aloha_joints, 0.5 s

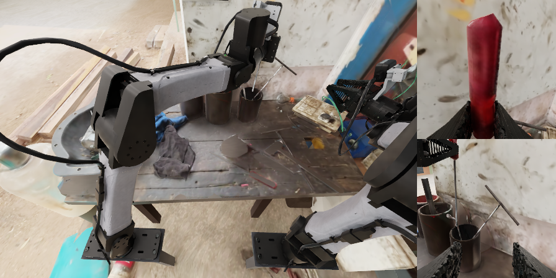R joints -44 91 48 45 -80 3, 367 -355 275, 82 58 0, 58 -82 0, 45. L joints -43 119 106 12 -18 0, 503 -164 353, 91 -42 -4, -42 -91 -1, 19. Camera -67 -17 575, 62 4 -78, 4 -100 -2
[-0.751, 2.082, 1.845, 0.205, -0.319, 0.005, 0.20, -0.773, 1.589, 0.841, 0.788, -1.394, 0.046, 0.48]

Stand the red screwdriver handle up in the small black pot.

[-0.760, 2.269, 1.944, 0.195, -0.333, 0.036, 0.00, -0.773, 1.589, 0.841, 0.788, -1.394, 0.046, 0.49]
